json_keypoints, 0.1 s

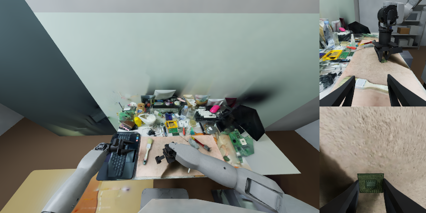R 353 -13 16, 0 0 -100, 91 40 0, 36. L 396 257 128, 6 -100 0, -100 -6 1, 50. Base. Camera 157 59 801, 69 0 -72, 0 -100 0
{"right": {"points": [352.7, -12.9, 136.0, 327.5, -24.5, 15.9, 379.0, -1.8, 16.1]}, "left": {"points": [388.5, 377.0, 127.7, 360.8, 255.2, 128.3, 430.4, 259.3, 127.9]}, "base": [0.0, 0.0, 0.000]}

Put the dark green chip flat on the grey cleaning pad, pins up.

{"right": {"points": [348.3, -13.7, 141.4, 326.5, -23.4, 21.7, 367.7, -4.9, 21.2]}, "left": {"points": [388.4, 377.2, 127.4, 361.1, 255.3, 128.2, 429.9, 259.4, 127.8]}}
